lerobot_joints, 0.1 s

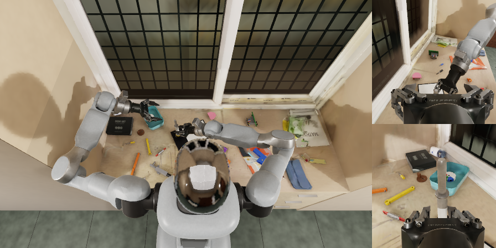R joints -3 58 -65 93 65 -20 0, 501 114 121, 34 73 -59, 90 -43 -2, 36. L joints 22 -22 9 -90 -46 27 71, 490 185 344, 15 -85 -51, -97 -22 8, 102. Camera -151 26 1309, 50 2 -86, 0 -100 -2
{"right_j1.pos": -3.3, "right_j2.pos": 57.6, "right_j3.pos": -65.4, "right_j4.pos": 93.5, "right_j5.pos": 65.4, "right_j6.pos": -19.8, "right_j7.pos": -0.5, "right_grip.pos": 36, "left_j1.pos": 22.0, "left_j2.pos": -22.2, "left_j3.pos": 8.6, "left_j4.pos": -90.1, "left_j5.pos": -46.1, "left_j6.pos": 26.7, "left_j7.pos": 71.4, "left_grip.pos": 100}

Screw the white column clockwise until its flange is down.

{"right_j1.pos": 0.1, "right_j2.pos": 57.9, "right_j3.pos": -67.7, "right_j4.pos": 86.8, "right_j5.pos": 60.6, "right_j6.pos": -14.9, "right_j7.pos": -15.1, "right_grip.pos": 36, "left_j1.pos": 22.0, "left_j2.pos": -22.2, "left_j3.pos": 8.6, "left_j4.pos": -90.1, "left_j5.pos": -46.1, "left_j6.pos": 26.7, "left_j7.pos": 71.4, "left_grip.pos": 100}
